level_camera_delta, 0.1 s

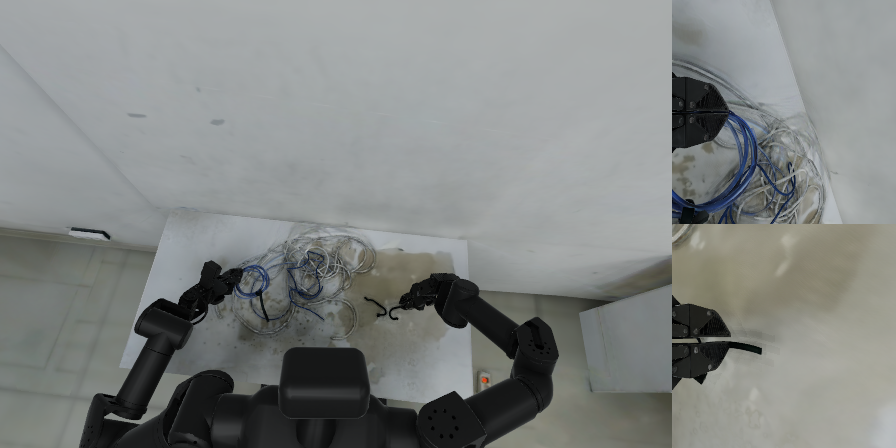R 269 1323 279, -34 94 -6, 14 -1 -99, 6. L -307 1219 365, 40 67 62, 84 0 -54, 4. Camera 1363, 2 91 41, 100 -2 0

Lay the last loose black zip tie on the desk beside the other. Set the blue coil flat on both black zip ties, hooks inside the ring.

R499515501500494500494 L516498494500510500496
